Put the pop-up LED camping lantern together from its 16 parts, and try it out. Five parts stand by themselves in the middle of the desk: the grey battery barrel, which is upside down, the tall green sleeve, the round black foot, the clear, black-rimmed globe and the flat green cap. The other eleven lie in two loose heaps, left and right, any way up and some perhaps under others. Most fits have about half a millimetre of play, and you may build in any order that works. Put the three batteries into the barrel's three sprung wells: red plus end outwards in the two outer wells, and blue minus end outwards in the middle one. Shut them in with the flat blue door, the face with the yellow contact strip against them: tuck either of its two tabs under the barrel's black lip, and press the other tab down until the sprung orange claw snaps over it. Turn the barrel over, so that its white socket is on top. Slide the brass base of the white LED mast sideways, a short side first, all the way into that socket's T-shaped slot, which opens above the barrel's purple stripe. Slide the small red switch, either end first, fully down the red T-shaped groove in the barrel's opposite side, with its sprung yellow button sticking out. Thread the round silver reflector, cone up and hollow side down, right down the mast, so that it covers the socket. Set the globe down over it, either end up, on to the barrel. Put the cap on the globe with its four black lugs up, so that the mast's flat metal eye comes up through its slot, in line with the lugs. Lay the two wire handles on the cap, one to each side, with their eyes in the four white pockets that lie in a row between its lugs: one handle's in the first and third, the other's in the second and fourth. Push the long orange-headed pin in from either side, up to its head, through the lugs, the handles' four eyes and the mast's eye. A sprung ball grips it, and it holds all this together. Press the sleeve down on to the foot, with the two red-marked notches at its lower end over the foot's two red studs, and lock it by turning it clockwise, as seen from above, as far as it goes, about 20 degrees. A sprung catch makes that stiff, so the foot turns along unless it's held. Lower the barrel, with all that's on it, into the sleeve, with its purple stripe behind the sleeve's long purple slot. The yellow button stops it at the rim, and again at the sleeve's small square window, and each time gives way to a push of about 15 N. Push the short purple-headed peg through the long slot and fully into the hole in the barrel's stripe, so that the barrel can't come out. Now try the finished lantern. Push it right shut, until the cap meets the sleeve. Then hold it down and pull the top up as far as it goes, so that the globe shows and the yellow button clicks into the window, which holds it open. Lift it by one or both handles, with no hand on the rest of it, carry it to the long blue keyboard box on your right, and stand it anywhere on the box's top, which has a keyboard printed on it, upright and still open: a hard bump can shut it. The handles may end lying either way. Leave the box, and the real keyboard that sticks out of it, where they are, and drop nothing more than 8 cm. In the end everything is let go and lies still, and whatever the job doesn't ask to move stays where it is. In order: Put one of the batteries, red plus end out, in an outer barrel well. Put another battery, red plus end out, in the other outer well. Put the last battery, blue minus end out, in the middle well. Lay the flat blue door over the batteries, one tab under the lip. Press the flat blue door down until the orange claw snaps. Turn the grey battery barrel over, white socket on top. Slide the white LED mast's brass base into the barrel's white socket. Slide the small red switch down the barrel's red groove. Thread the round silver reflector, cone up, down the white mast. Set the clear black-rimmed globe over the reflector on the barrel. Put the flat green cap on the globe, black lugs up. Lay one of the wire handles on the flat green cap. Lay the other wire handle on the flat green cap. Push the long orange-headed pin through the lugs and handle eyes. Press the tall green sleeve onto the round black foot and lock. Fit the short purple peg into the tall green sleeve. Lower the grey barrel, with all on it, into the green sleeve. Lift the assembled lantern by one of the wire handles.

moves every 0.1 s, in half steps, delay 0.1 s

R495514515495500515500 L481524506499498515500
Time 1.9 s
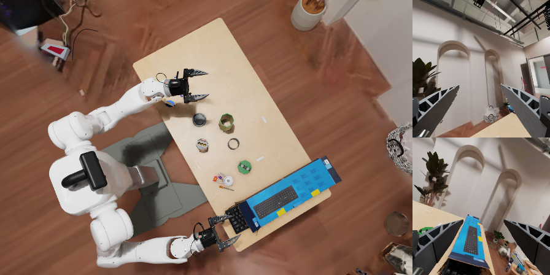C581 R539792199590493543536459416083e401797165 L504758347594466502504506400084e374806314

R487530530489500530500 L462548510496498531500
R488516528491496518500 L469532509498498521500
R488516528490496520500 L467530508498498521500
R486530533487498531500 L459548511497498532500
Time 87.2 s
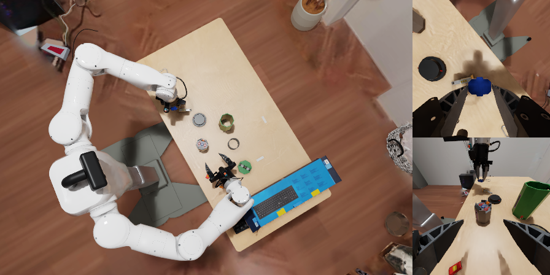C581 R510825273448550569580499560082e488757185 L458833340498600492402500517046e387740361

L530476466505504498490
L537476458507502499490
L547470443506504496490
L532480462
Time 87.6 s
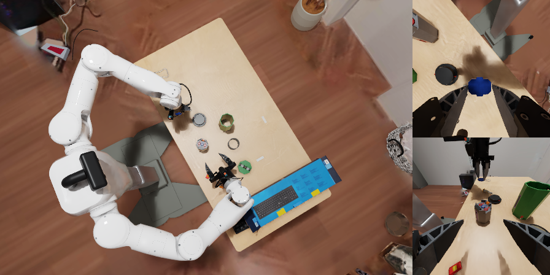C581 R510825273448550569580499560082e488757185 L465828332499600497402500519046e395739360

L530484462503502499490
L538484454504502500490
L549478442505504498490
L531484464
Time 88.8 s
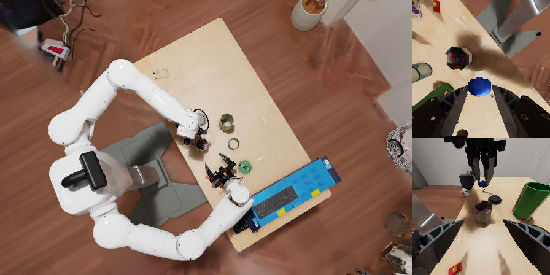C581 R510825273448550569580499561082e488756185 L485822308502600507403500523046e422734345

L529508465507502499490e539484457
L535512466513502497490
L535514457511504496490
L528512467508504497490
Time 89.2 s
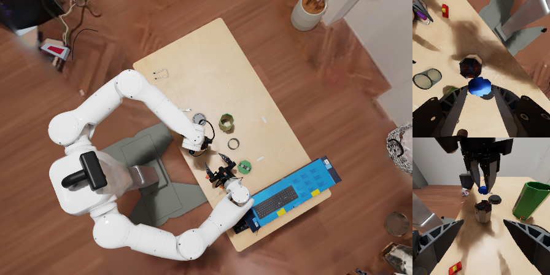C581 R510825273448550569580499561082e489756186 L493824298504599514403500525046e432733335

L516508481
L507514490
L504522496e511500483
L503524495502500501490e512500481
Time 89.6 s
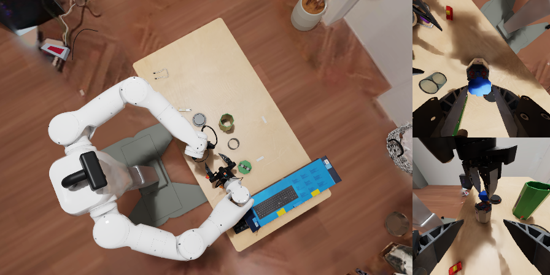C581 R510825273448550569580499561082e489755186 L496826294505599516404501526046e436734330

L503516499
L504512497
L502514496
L502514496502500501490
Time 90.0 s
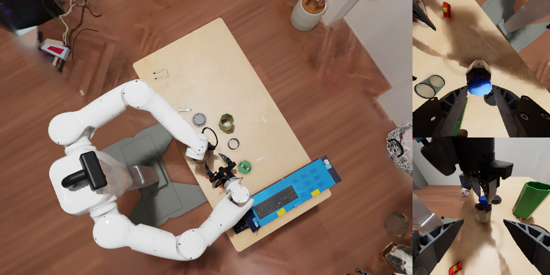C581 R510825273448550569580499561082e489755186 L497830294505598517404500526046e437735327

L504514497
L501508498
hold
hold
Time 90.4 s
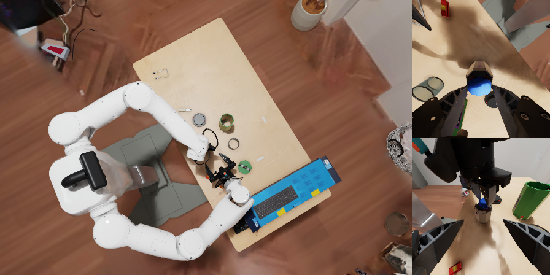C581 R510825273448550569580499561082e489755186 L497832293504598518404499526046e438736326

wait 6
L503504499501502498490
L503506499503502499490
L499508497
L499510497
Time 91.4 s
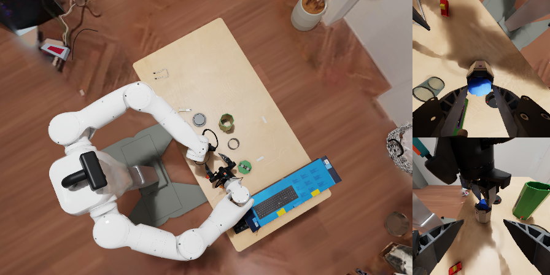C581 R510825273448550569580499561082e489755186 L498833293505598519404500527046e438737326

L499508497
L497504496
L496502494
L496504494497502501490
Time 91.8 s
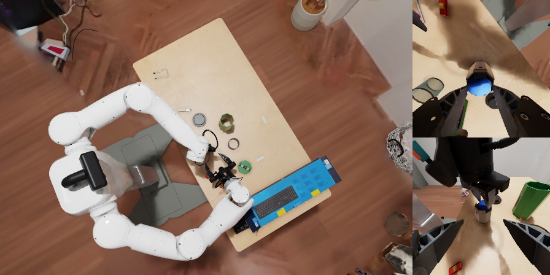C581 R510825273448550569580499561082e489755186 L497833293505598519404500527046e439737325

L497504492492502503490
L497504492487500504490
L496506494484498505490
L497506496484500505490
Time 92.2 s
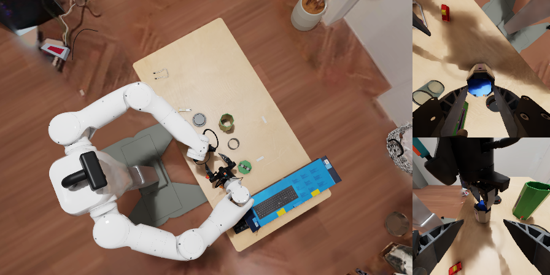C581 R510825273448550569580499561082e489755186 L497834292504599514404500528046e438738326

L496504498485500504490
L497504501487498504490
L497504501494498504490
L496504498
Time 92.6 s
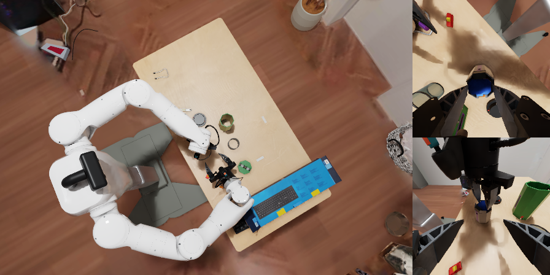C581 R510825273448550569580499561082e489755186 L498834292502600505404500528046e436739329

L495504497
L496504498
L496504498
L496504498
L496504498
L497504496
L497504496
L496504498
L496504498
L495504497
L495504497
L496504498
L496504498
L496504498
L496504498
L496504500
L496506498493490501490
L496508496486478502490
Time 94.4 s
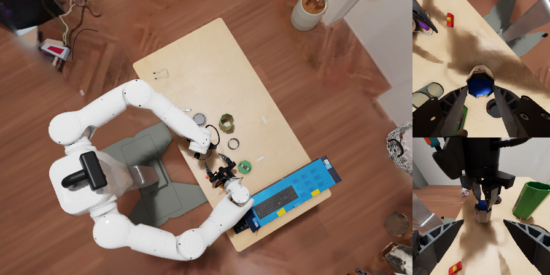C581 R510825273448550569580499561082e489755186 L498834292501600504404500527046e436740330

L496510498483482503490
L496514500482494504490
L496516500479500505490
L496518500479500505490
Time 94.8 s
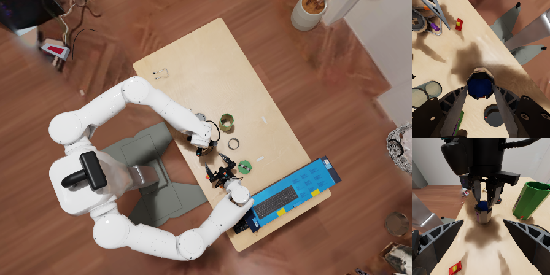C581 R510825273448550569580499561082e489755186 L498834291500600492402501519047e434742333

L495516502487498503490
L493516501495498502490
L495510502
L495506502502500501490
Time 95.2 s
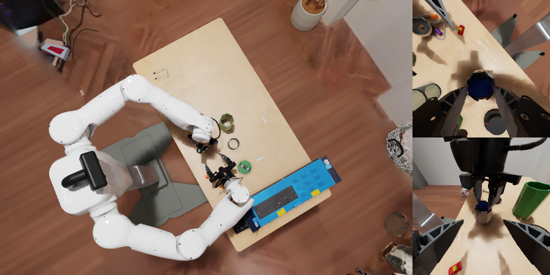C581 R510825273448550569580499561082e489755186 L498834291499599484402502518047e432744334

L495506502
L495508502
L495508502
L495508502
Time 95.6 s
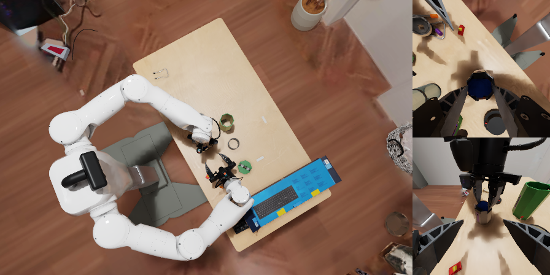C581 R510825273448550569580499561082e489755186 L498834291499599485402502518046e432744334

L495508502
L495508502
L495506502
L495508502
L495508502
L495508502
L495508502
L495508502
L495508502
L495508502502500501514
L495506502502500501508
L495506502501500503505
hold
